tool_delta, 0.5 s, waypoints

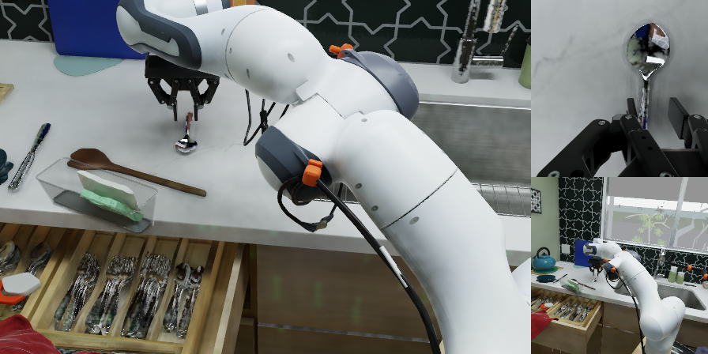R -159 702 1129, -3 100 7, -100 -2 -4, 37. Camera 1002, 0 61 80, 100 0 0

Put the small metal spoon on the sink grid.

R491503545501498500501
